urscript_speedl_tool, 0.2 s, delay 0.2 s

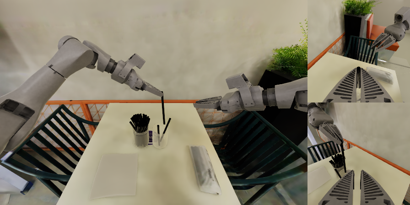R 209 330 484, -65 50 57, 67 1 74, 19. L 33 301 530, 80 58 15, 25 -11 -96, 8. Base. Camera 660, 0 56 83, 100 0 0

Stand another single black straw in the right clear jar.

speedl(in_tool([0.000, 0.000, 0.000, 0.00, 0.00, 0.00]), a=5) # right
rq_move(214) # right
speedl(in_tool([-0.017, -0.036, -0.015, -0.01, -0.12, 0.00]), a=5) # left
rq_move(243) # left
set_base([0.000, 0.000, 0.00])
